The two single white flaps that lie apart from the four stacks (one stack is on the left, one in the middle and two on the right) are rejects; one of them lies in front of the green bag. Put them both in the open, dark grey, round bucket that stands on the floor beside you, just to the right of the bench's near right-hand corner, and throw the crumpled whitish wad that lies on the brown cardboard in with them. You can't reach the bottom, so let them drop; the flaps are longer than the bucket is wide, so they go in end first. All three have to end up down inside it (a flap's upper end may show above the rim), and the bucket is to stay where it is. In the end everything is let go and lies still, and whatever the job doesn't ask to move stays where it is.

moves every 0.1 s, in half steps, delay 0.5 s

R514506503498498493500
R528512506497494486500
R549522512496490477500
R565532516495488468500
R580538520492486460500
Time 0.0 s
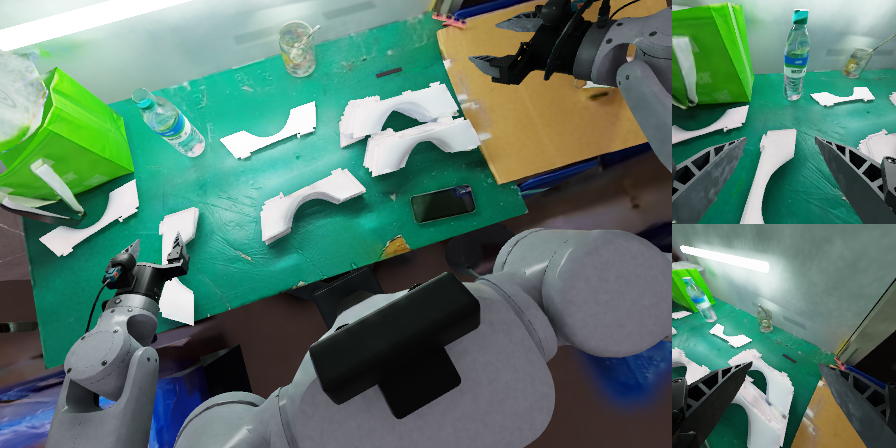C580 R559631353437556554564497577078e628597246 L409668271484560578598498521079e428602148

R584540521491484456500
R585540524492482454500
R584542521489482455500
R582542521489482455500
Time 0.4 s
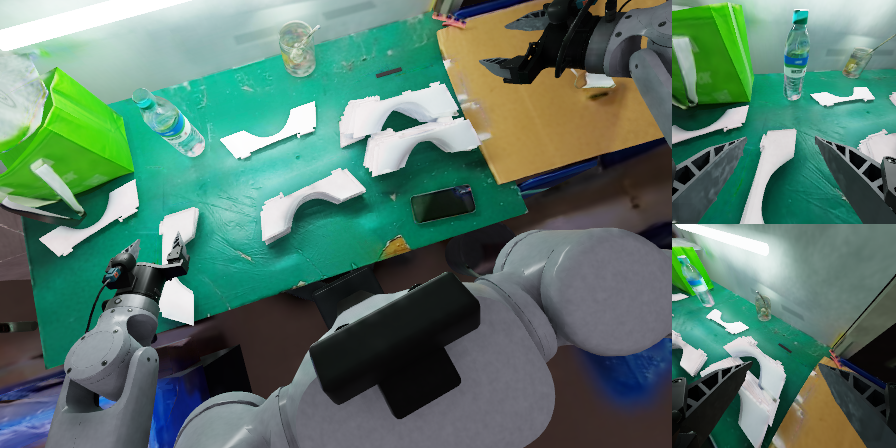C580 R569636355444567549558489581078e628594250 L409668271484560578598498521079e428602148

R579542522490482453500
R579542522490482453500
R579542522489482455500
R580544520489482455500
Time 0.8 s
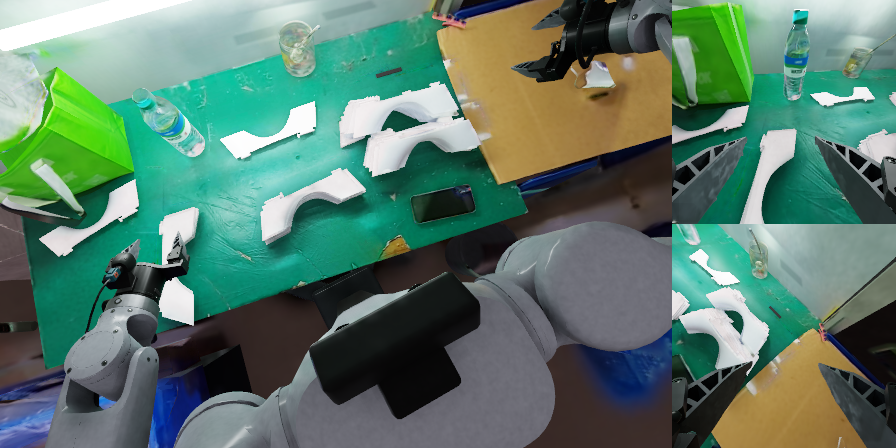C580 R587644359464585538542478588078e628589258 L409668271484560578598498521079e428602148

R580546520491482456500
R580548520491482456500
R582548521489482455500
R585554519487484456500
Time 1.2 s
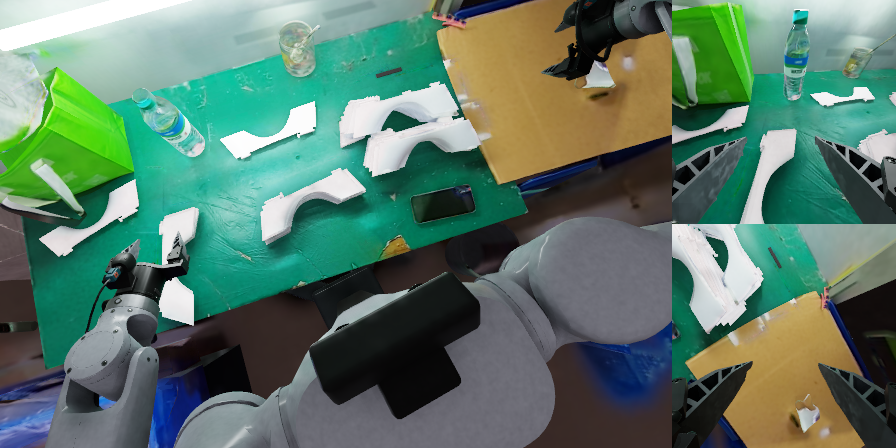C580 R605652363491595530522473594078e626586268 L409668271484560578598498521079e428602148

R588556521489484457500
R590560524490484458500
R588564523490484460500
R576562519491488469500
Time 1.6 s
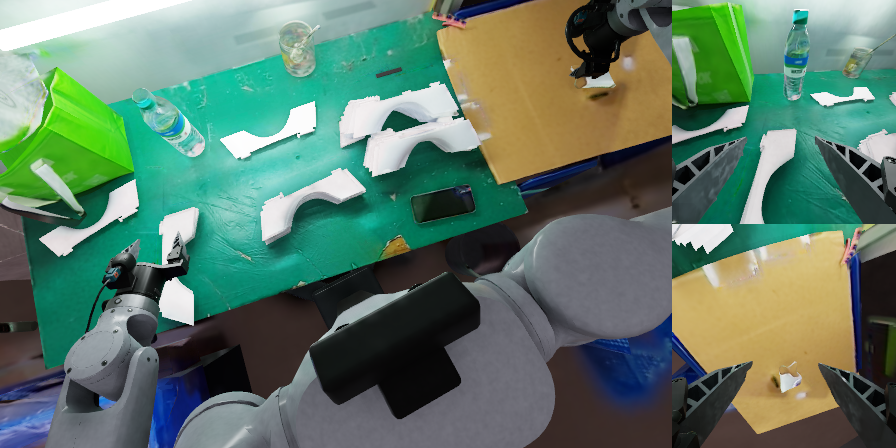C580 R624660367520595525500474597078e623587276 L409668271484560578598498521079e428602148

R565558516492490476500
R544546513495494485500
R527538508496498494500
R511520504
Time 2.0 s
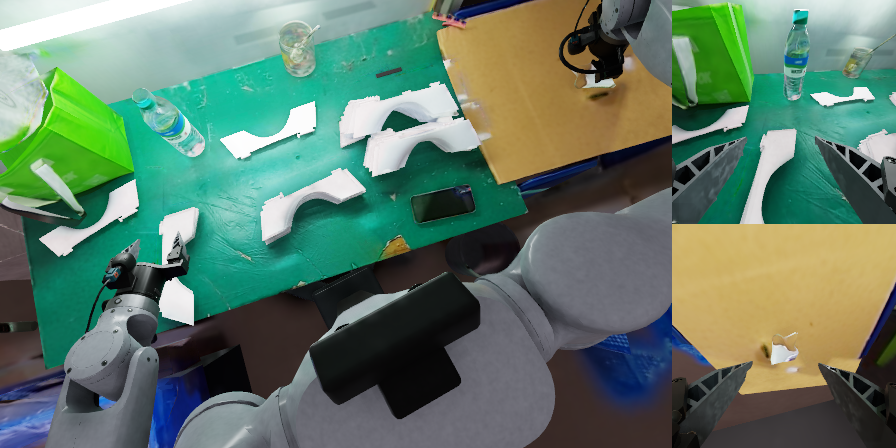C580 R643671373545586523483483597078e619590284 L409668271484560578598498521079e428602148

R504508501
hold
hold
hold
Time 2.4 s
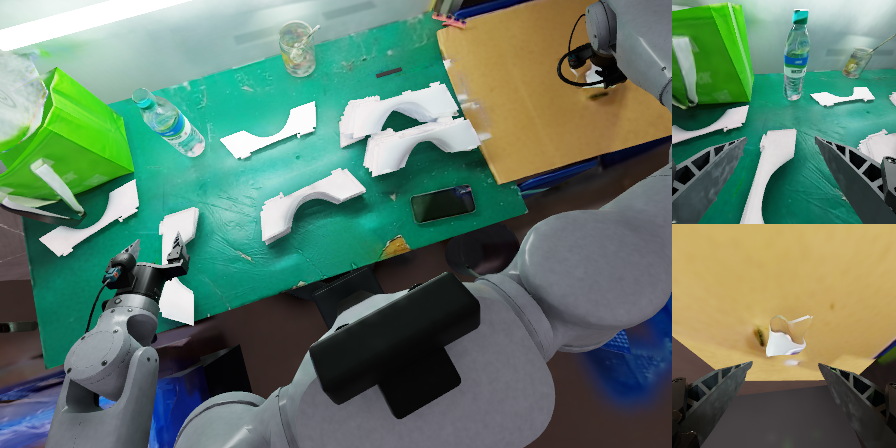C580 R653680375554581523477488597078e616594290 L409668271484560578598498521079e428602148

hold
R490512498496502505500
R481520499490504509500
R489538502488506508500
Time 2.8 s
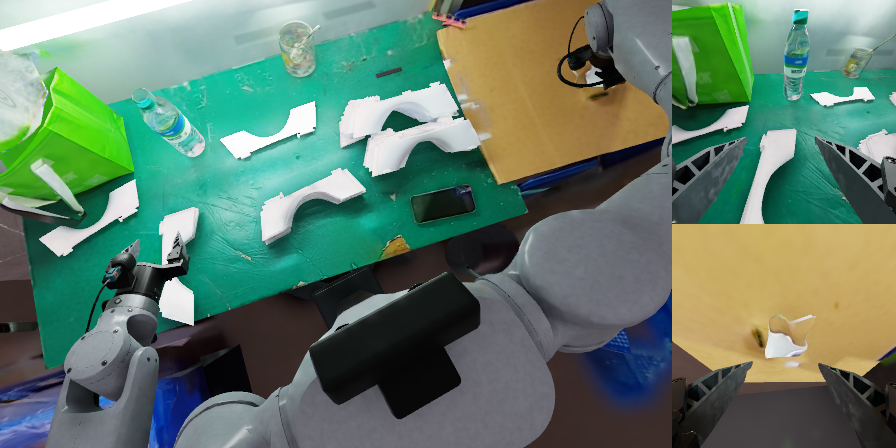C580 R654681376554581522477489597078e614596293 L409668271484560578598498521079e428602148

R496550509490506509500
R508550507494502504500
R512544507
R514534503
R510524502
R504512500498502499460
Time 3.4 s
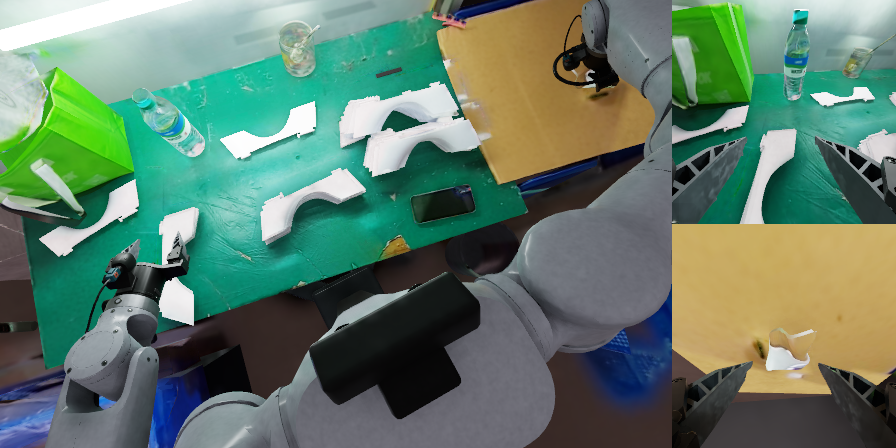C580 R652688376549586514481494598078e610599297 L409668271484560578598498521079e428602148

R501506498498500499460
R500502500500500500460
R500502500500500500460
R500502500500500500460
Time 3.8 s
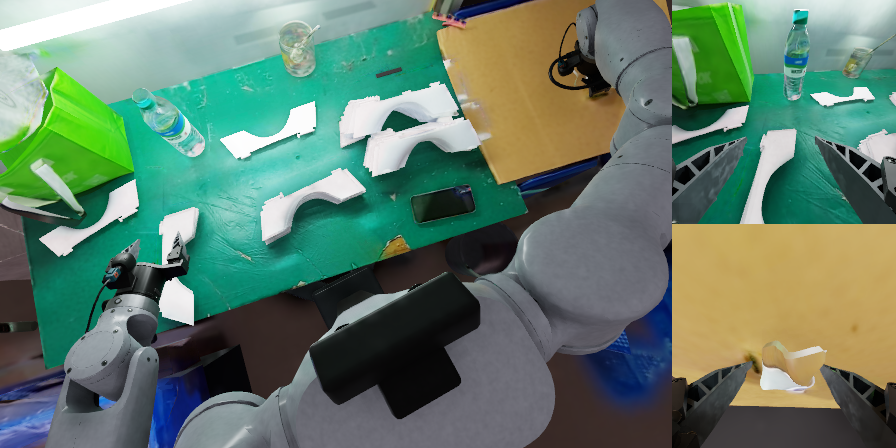C580 R655694377548586514481495598078e604604301 L409668271484560578598498521079e428602148

R500502500500500500460
hold
hold
R497484492
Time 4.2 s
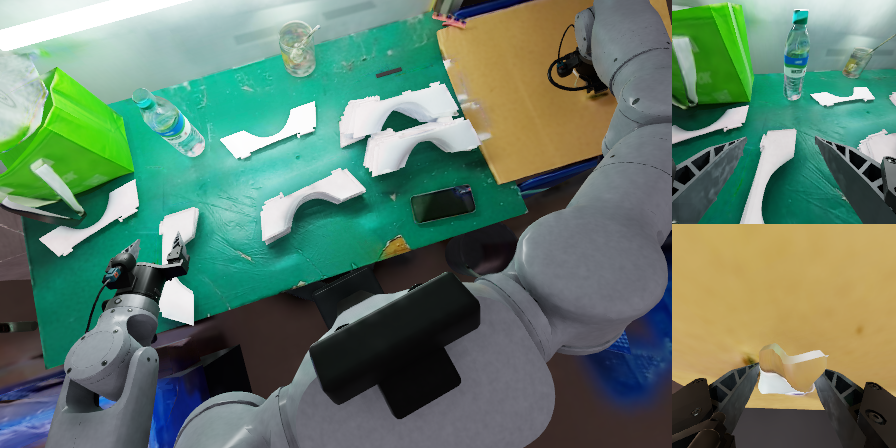C580 R655695377549586513481495598053e603606302 L409668271484560578598498521079e428602148

R494466487
R496438466500496500490
R499420446502494501490
R503418413501490503490
R505422391502488501490
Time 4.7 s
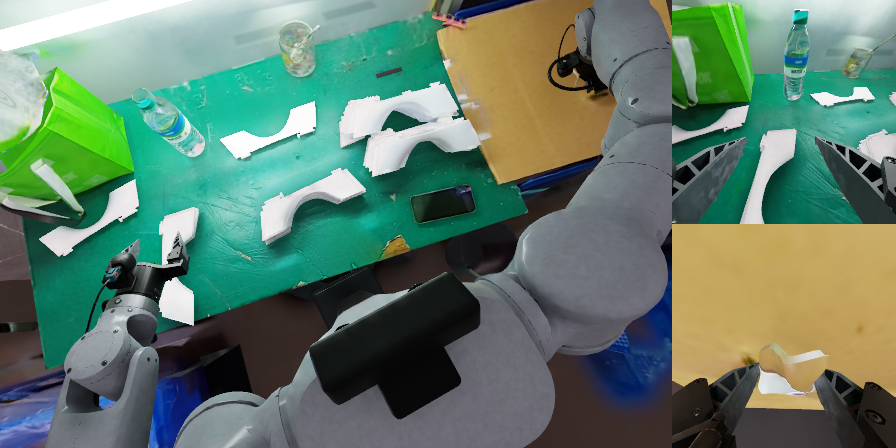C580 R654694376549586513481496598053e606603300 L409668271484560578598498521079e428602148

R510440373500486500490
R508456366500484500490
R510476361498482499490
R512492357498480499490
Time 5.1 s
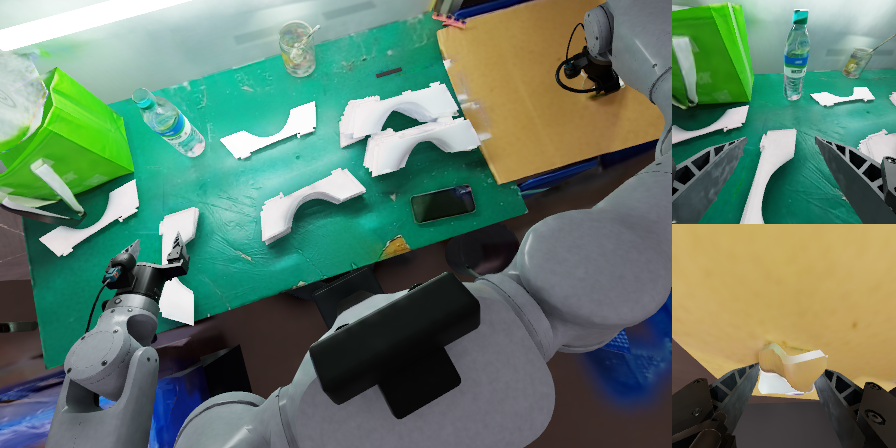C580 R651682367547587515475496597053e617593287 L409668271484560578598498521079e428602148

R512514357498480499490
R512528357498480499490
R508550366496478500490
R505564374496478500490
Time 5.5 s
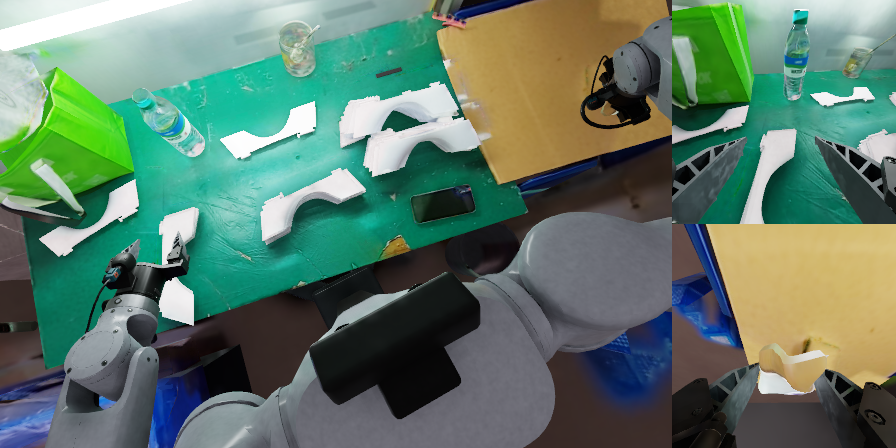C580 R651674342544587522463496593053e626579263 L409668271484560578598498521079e428602148

R502582387496476499490
R501594396496476499490
R495608412494478500490
R491616428494478500490
